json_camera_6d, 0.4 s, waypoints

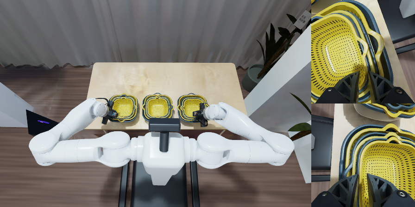R 266 87 1243, -35 17 92, 1 -98 19, 13. L -276 78 1246, 26 23 94, -31 94 -14, 13. Camera 1240, 0 -46 -89
{"right": {"position": [0.266, 0.087, 1.243], "rotation": [-0.938, -0.079, -0.337, 0.015, -0.982, 0.188], "gripper": 0.013}, "left": {"position": [-0.276, 0.078, 1.246], "rotation": [0.913, 0.258, -0.315, -0.313, 0.939, -0.139], "gripper": 0.013}}

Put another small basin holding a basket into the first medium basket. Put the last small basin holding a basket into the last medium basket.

{"right": {"position": [0.285, 0.075, 1.186], "rotation": [-0.938, -0.080, -0.338, 0.015, -0.981, 0.192], "gripper": 0.053}, "left": {"position": [-0.291, 0.062, 1.188], "rotation": [0.911, 0.260, -0.322, -0.317, 0.938, -0.139], "gripper": 0.053}}
